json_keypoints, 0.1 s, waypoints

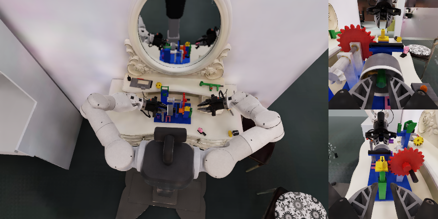R 406 -195 144, 2 88 -48, 100 -2 0, 25. L 407 18 98, 0 -94 -34, -100 -1 2, 15. Camera -199 12 1242, 47 2 -88, 6 -100 1
{"right": {"points": [404.5, -299.7, 201.6, 384.2, -194.1, 143.7, 428.8, -194.9, 143.8]}, "left": {"points": [406.8, 130.7, 139.1, 389.7, 17.8, 98.4, 424.3, 18.1, 97.8]}}

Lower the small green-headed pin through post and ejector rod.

{"right": {"points": [403.9, -299.7, 201.6, 382.9, -194.2, 143.7, 428.1, -195.0, 143.6]}, "left": {"points": [407.1, 130.3, 139.9, 384.2, 17.8, 98.0, 431.0, 18.1, 97.6]}}
